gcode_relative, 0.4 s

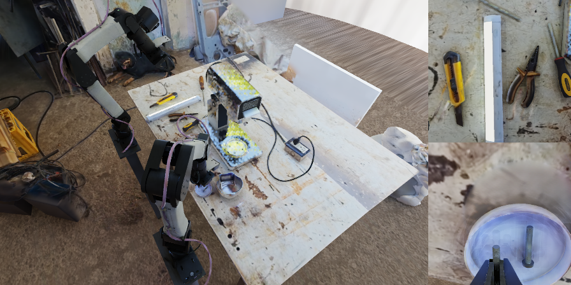R 183 -127 31, 0 0 -100, 34 -94 0, 4. L 279 363 307, 47 2 -88, 3 -100 -1, 90. Camera -10 -547 841, 34 55 -76, 85 -53 0

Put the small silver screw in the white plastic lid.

T1 G91 G1 X0.5 Y0.4 Z-0.7 A0.3 B-0.1 C0.1 S18.6
